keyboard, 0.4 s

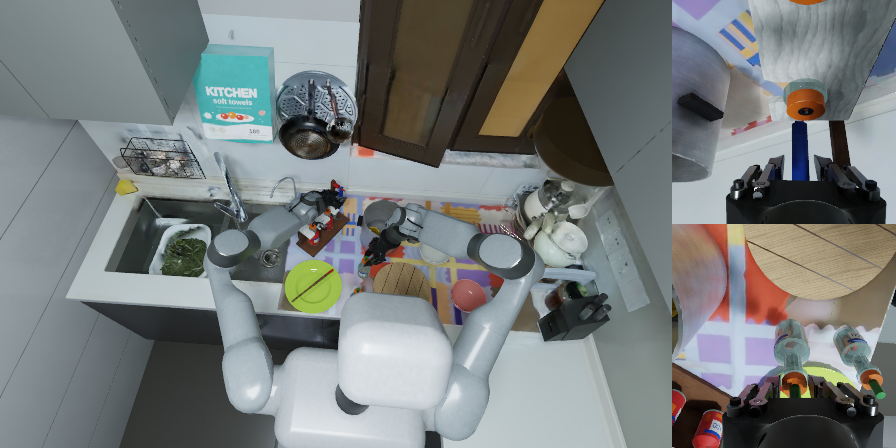R 133 1197 575, -40 92 -2, 3 -1 -100, 32. L 52 1188 871, 52 59 62, -77 0 64, 35. Camera 1349, 2 85 52, 100 -2 0

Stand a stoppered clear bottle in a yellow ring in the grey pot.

R> d7 r48 w29 e6 x11
